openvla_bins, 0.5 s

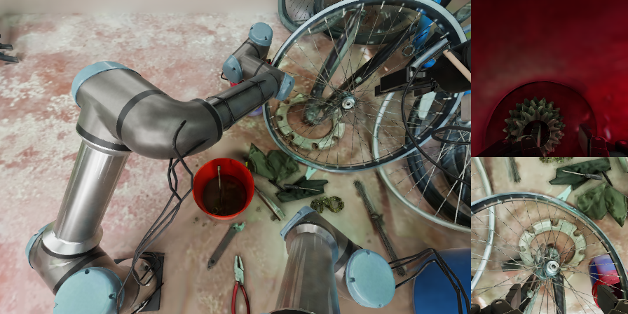R 361 -147 451, -5 -3 100, -100 2 -5, 88. L 59 -295 915, -7 28 96, 6 -96 28, 49. Camera 743, 3 -45 -89

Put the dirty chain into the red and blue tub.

128 128 128 128 128 128 255 128 121 112 128 128 128 140
